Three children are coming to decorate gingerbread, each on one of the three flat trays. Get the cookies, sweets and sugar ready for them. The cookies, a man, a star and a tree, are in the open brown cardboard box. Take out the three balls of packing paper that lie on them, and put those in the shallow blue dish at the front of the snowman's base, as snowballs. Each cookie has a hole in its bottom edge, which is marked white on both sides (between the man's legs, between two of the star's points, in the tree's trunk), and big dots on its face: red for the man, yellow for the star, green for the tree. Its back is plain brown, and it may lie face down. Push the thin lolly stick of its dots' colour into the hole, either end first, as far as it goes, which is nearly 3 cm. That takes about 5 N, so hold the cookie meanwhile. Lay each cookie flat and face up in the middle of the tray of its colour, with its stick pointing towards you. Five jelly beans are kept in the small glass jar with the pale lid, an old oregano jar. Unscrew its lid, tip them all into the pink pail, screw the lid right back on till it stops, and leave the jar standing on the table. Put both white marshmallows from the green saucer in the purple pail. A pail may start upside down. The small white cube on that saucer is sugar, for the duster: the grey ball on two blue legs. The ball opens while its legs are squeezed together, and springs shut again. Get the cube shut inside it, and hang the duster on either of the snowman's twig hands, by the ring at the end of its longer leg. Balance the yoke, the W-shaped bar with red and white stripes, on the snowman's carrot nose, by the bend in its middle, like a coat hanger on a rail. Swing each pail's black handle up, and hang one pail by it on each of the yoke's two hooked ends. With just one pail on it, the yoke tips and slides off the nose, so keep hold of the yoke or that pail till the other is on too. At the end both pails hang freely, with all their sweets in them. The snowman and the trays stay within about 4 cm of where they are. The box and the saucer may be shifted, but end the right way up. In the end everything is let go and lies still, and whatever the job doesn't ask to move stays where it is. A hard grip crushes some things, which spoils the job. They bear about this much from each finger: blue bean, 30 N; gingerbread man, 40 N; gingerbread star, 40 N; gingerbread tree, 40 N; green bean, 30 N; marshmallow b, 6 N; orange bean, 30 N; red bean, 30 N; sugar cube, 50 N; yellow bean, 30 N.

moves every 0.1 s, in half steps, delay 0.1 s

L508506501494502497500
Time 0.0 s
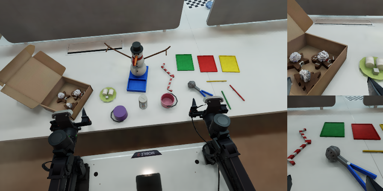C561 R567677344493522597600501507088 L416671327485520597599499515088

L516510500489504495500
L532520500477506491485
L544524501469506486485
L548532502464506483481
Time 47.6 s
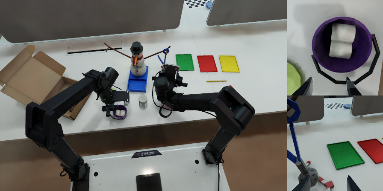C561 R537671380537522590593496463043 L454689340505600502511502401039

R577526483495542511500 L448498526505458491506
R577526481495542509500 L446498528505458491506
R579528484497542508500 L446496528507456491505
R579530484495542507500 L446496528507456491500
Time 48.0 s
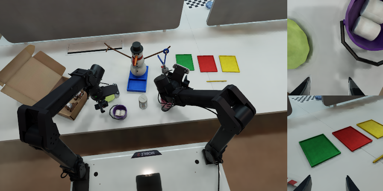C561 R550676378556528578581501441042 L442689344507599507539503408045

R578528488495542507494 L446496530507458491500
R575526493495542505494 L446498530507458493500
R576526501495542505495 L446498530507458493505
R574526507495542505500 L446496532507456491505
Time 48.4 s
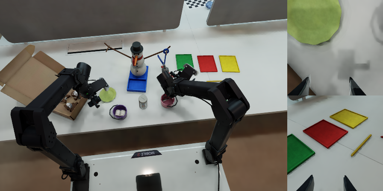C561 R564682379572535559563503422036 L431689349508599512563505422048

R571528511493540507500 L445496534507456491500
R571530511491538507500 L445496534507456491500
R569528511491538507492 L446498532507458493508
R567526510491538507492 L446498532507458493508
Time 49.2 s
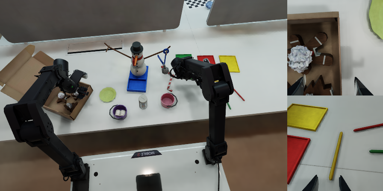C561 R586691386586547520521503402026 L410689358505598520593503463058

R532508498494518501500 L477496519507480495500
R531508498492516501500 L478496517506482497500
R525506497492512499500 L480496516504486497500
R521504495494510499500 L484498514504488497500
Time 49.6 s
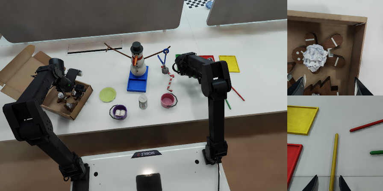C561 R592694388586550509509502400026 L406689360504597523597502476058

R515502494494508499500 L489498511504492499500
R517502496494508499500 L488496513504492499500
R519502496494508499500 L488496515504490499500
R519502496494508499500 L486496512504490499500
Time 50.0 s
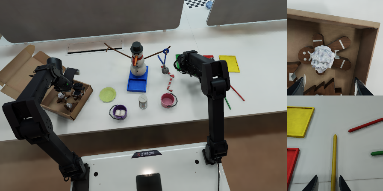C561 R593695388586551505505502400026 L404689361504597523598501480058

R513500494494504497500 L491498509504494499500
R507500491494502497500 L493496507
R507498491494500497500 L497498508
R505498491494500497500 L499498508
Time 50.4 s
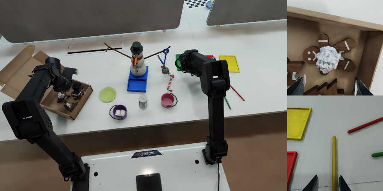C561 R595696389586551503502502400026 L402689361503597524599501484058

R505496493494500497500 L499498508
R505496493494500497500 L499496508
R505496495 L499496506
R504498497
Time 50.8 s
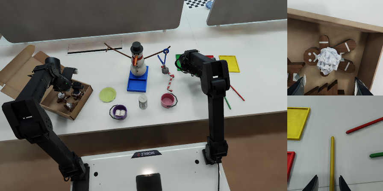C561 R595696388586551501502500400026 L402688362504597525599501484058

R502498498
hold
hold
hold
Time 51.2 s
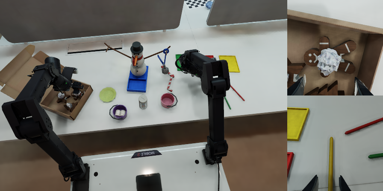C561 R596695388586551501502499400026 L402688362504597525599500484058

hold
L500510504
L499522506
L499534508
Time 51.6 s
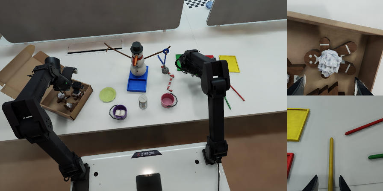C561 R596695388586551501502499400026 L402690363503596526599501484058

L499538508
L499534508
L499526506
L500516502
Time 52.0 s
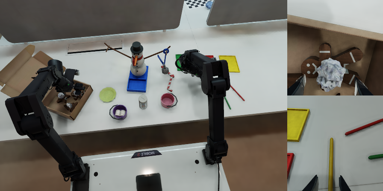C561 R596695388586551501502499400026 L401695365504597526599501484058

L500514500
L502516500
L502520500
L502518500
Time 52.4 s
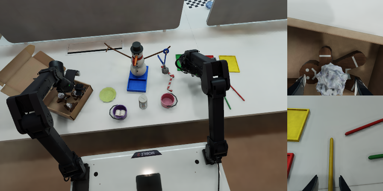C561 R596695388586551501502499400026 L401698365503596526599501484058

L502514500
L502512500
L502512498
L502508498
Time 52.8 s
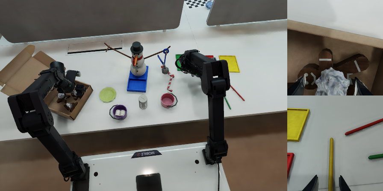C561 R596695388586551501502499400026 L401700366503596526599501485058

L502506498
L502504496498500500494
L502502498498500500494
L502502498498500500488
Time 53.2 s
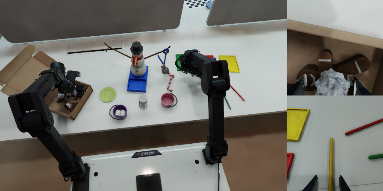C561 R596695388586551501502499400026 L401700366504597526599500485053

L502502496498500500488
L502502496500500500488
L502502496500500500488
L500500498500500500488
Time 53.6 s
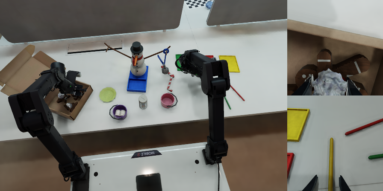C561 R596695388586551501502499400026 L401701366504597525599500485038

L500498502500500500488
L500498500500500500488
L500498500500500500488
L500500500500500500488
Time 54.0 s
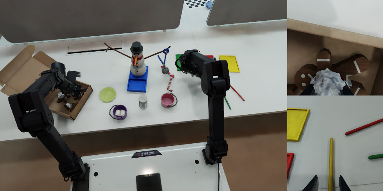C561 R596695388586551501502499400026 L401701366504597525599500485026

L500500500500500500494
L500500500500500500494
L500500500500500500494
L500500500500500500504
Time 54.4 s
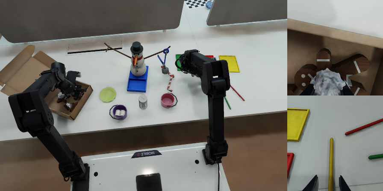C561 R596695388586551501502499400026 L401701366504597525599500485026

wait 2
L500486500
L500472500
L514456502502504498500
L526448503504506497500
L550456504509512491500
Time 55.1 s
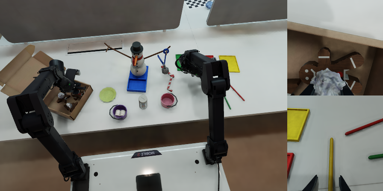C561 R596695388586551501502499400026 L403694366505596526599500483026

L562464506509514489500
L571472509512516487500
L571474509512516487500
L571480511514518486500
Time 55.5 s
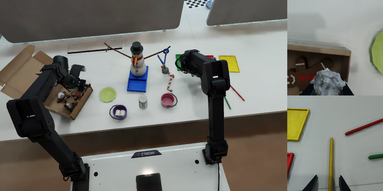C561 R596695388586551501502499400026 L416688368514594532596494473026

L571484513516518484500
L575494511516520482500
L577498510519522480500
L577502510519522478500
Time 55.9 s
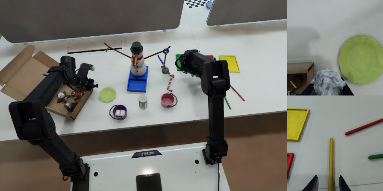C561 R596695388586551501502499400026 L430687369529588537591487461026

L577502512519522478500
L577502512521522478500
L577502512521522478500
L579500512521522478500
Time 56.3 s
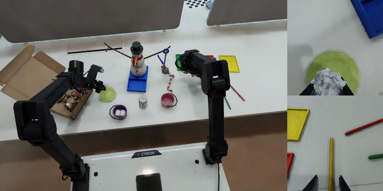C561 R596695388586551501502499400026 L443689369543581540584481449026

L579500512521522478500
L579504512519522478500
L577506512519520478500
L577508512519520480500
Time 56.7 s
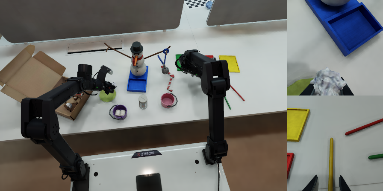C561 R596695388586551501502499400026 L457690371559569542573477436026

L577506514516520482500
L577508516516518484500
L577508514516518482500
L575508515516518484500
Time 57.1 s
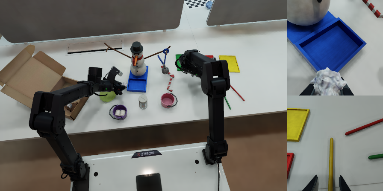C561 R596695388586551501502499400026 L474692373571558540561477424026

L567508514514514486500
L547502512509510489500
L538498515507506493500
L532502518507504495500
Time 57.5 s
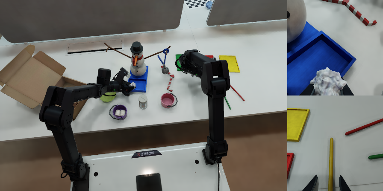C561 R596695388586551501502499400026 L483695374577552537555476420026

L533506514504504497500
L525506513
L519502512504500497500
L513500510
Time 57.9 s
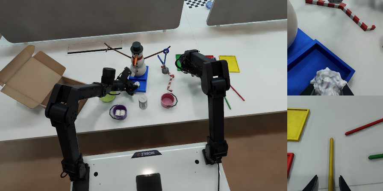C561 R596695388586551501502499400026 L489696376579550536552476418026

L509504509
L509508509
L509512509
L509512509
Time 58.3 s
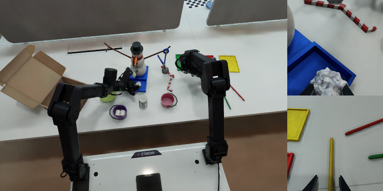C561 R596695388586551501502499400026 L490698377579549536552476418026

L507506509
L503500508504500500515
L501498508504500500515
L501500506504500500509
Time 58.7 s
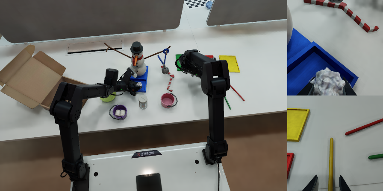C561 R596695388586551501502499400026 L491699377579549536552476418035

hold
hold
hold
hold
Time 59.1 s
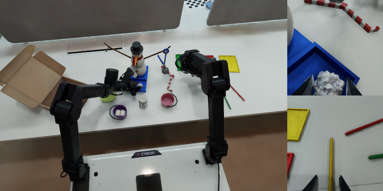C561 R596695388586551501502499400026 L491699378579549537553477418040

hold
hold
hold
L491494495
L483486492
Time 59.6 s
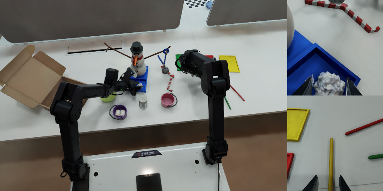C561 R596695388586551501502499400026 L491699378579549537552478418040

L462476483496496500500
L449466475494492499500
L443472473486484500500
L441480475480478500500
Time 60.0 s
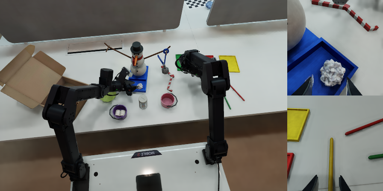C561 R596695388586551501502499400026 L483694375577550540556477421040

L441486475476470501500
L438490476473464503500
L438490478471462503500
L436492478471462503500
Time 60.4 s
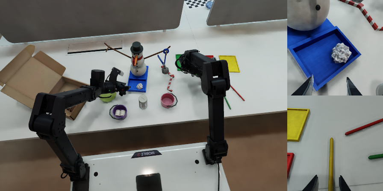C561 R596695388586551501502499400026 L471690371566557548572468439040

L436494476469462502506
L436494476470462500506
L437494474472462501500
L437494474471462503500
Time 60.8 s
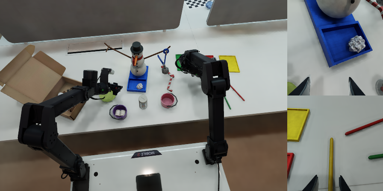C561 R596695388586551501502499400026 L461687368555565552583462460045

L437494474471462503500
L437494474469462502500
L437490474472462501500
L437490474472462501500
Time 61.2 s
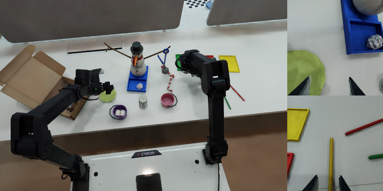C561 R596695388586551501502499400026 L450685364542574552590459487045

L437496472471460503505
L437500472471460503505
L435504470471462503500
L437506472473462503500
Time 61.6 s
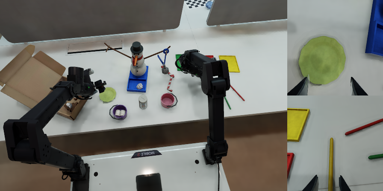C561 R596695388586551501502499400026 L438684361528583548591461515049

L437508470473462503500
L437508470471460503500
L439510470471462503500
L437512468471462503500
